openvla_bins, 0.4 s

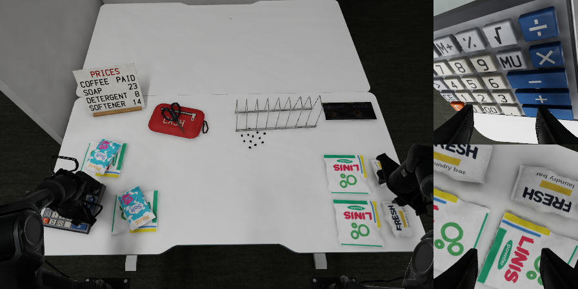R 475 125 738, 22 41 88, 33 82 -47, 51. L -441 212 817, -39 52 76, 82 57 4, 52. Camera 861, -2 -48 -88

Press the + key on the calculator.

128 127 128 128 128 128 133 130 133 138 128 128 128 132
